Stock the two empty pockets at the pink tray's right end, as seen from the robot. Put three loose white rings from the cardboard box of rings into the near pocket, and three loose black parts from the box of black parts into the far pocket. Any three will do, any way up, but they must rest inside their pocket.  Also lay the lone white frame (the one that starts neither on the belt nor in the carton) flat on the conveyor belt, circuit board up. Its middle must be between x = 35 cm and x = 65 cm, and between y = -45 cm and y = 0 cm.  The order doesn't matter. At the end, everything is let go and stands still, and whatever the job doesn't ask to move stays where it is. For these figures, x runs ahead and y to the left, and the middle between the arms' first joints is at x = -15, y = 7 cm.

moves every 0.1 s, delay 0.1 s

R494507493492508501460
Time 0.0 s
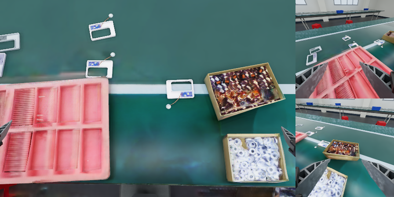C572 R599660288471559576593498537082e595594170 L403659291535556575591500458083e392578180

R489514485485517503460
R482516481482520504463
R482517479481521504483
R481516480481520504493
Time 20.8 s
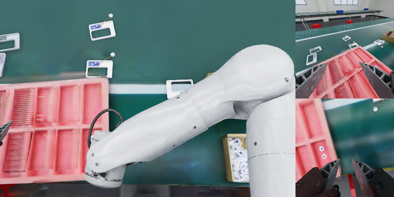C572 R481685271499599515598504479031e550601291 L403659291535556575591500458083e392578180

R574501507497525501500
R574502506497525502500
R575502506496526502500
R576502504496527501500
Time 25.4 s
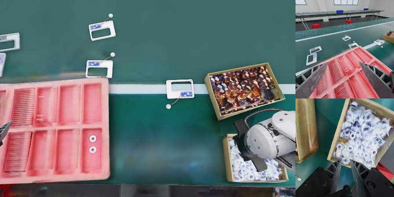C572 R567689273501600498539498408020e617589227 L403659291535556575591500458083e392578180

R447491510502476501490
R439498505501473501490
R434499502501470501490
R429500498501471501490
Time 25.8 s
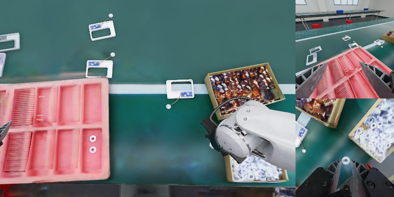C572 R550685275501600499565499424020e615592242 L403659291535556575591500458083e392578180

R427501495501474501490
R426501492501477501490
R427501490500478501490
R426502489500479501490
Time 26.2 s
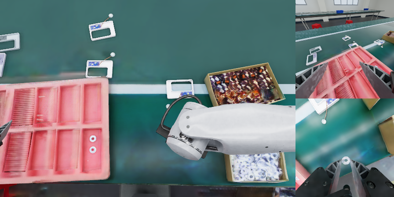C572 R523686274501600500587499451020e598599269 L403659291535556575591500458083e392578180

R426502488500481501490
R426501487500478501490
R427501486501475501490
R427501486501475501490
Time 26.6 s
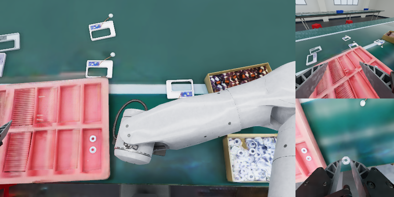C572 R492688271501600500598499482020e566606287 L403659291535556575591500458083e392578180

R427501486500475501490e423499505
R429505487500476501490e427499497
R432508489501477501490
R457521491501486501490
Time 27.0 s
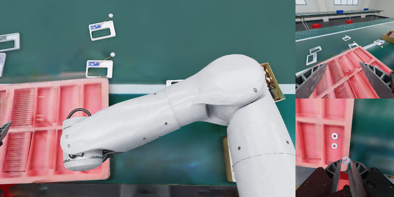C572 R465690268501600500599499517020e539607289 L403659291535556575591500458083e392578180

R479532494500495501490
R496531497
R498522499
R499511499500500500514
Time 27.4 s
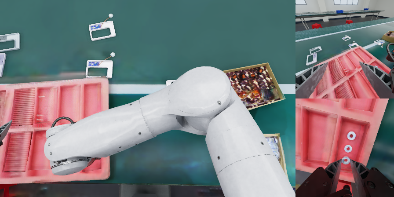C572 R456700266500600500597500525020e529611286 L403659291535556575591500458083e392578180

R499504499500500500512
R498500500500500501509
hold
hold
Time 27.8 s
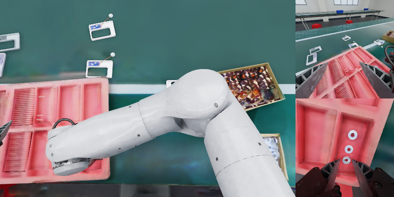C572 R456702266500600500597500526030e528612286 L403659291535556575591500458083e392578180

hold
R499486500500498500500
R499471500500496500500
R510470512501488501511
R523477522501480501511
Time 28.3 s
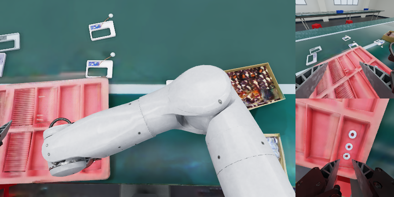C572 R457696265500600499595500532032e530609287 L403659291535556575591500458083e392578180

R540489537501478500507
R548496544501478500500
R555501548502479499500
R555501547501478499500
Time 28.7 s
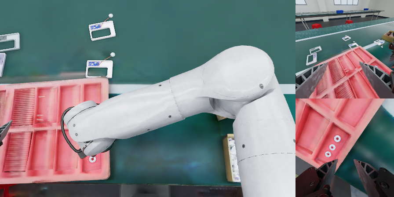C572 R470692275499600499581501558041e543601291 L403659291535556575591500458083e392578180

R556501546501478499500
R556501547501478499500
R556501545500478500500
R556502544500479499500e539481491
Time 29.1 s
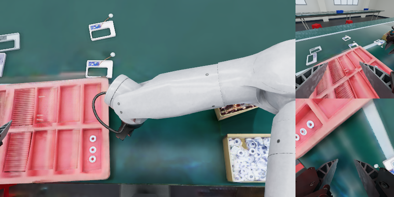C572 R491693292499600500554500584041e563595291 L403659291535556575591500458083e392578180

R555502542499480499500e525467494
R559500547501476499500
R564499552501473499500e507453496
R570499553500471497500e501455497
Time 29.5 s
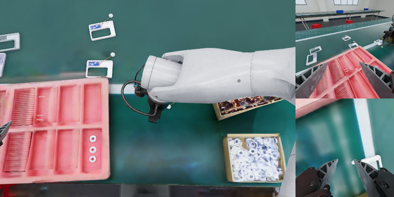C572 R511695308497600500524501597041e574586287 L403659291535556575591500458083e392578180

R562497546501476496500e499467497
R545496536502485497500
R518498517501493499500
R506498506
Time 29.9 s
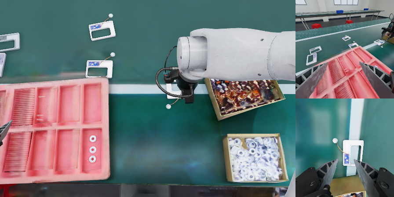C572 R530695321499600499496501600041e574576287 L403659291535556575591500458083e392578180

hold
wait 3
R499512499
R499525498500502500500
R499529496
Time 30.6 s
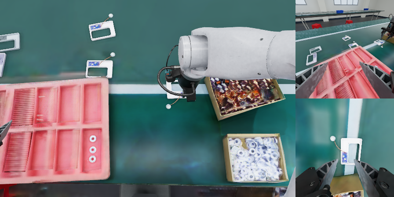C572 R532697322500600500495500600041e574577287 L403659291535556575591500458083e392578180

R499525497
R499515499
R499509499
R499504500500500500466
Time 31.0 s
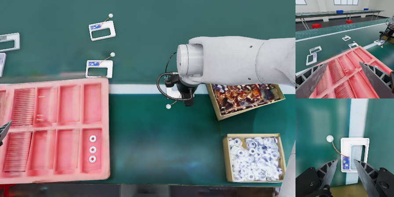C572 R532705322500600500496500600041e572583288 L403659291535556575591500458083e392578180

R499502500500500500466
R499500500500500500479
R499500500500500500484
R499500500500500500484
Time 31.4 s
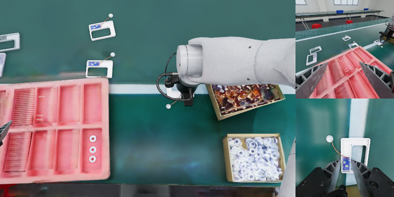C572 R532706322500600500496500600024e572583288 L403659291535556575591500458083e392578180

R500500500500500500484
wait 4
R500488500500503500490
R500476500500506500490
R498473505501515501490
R499477507501523501490
R498485515501526501490
